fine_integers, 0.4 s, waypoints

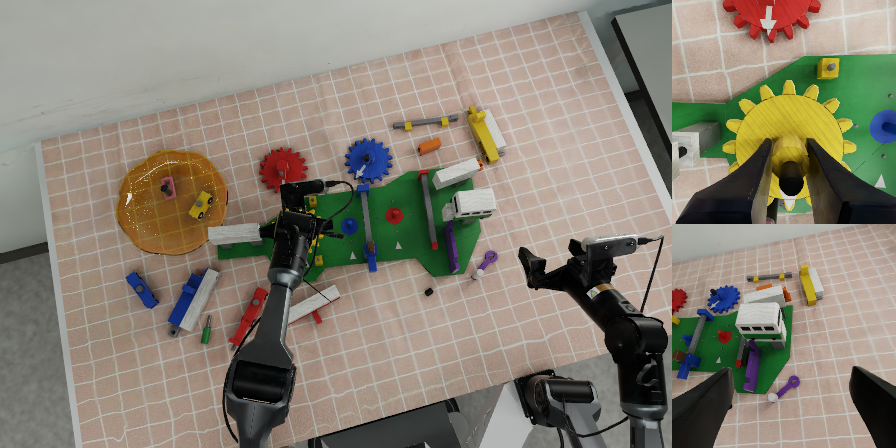R 253 -318 257, 73 2 -69, -10 -99 -14, 90. L 461 97 80, 24 -2 -97, -15 -99 -2, 24. Camera 167 97 1180, 25 -7 -97, -27 -96 0
25320,-31785,25731,-27999,2177,-12010,8962,46091,9688,8009,-31078,2357,-3852,2381

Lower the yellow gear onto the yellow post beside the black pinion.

25324,-31698,25754,-27970,2201,-11981,8965,46135,9081,7658,-31206,2576,-4036,0
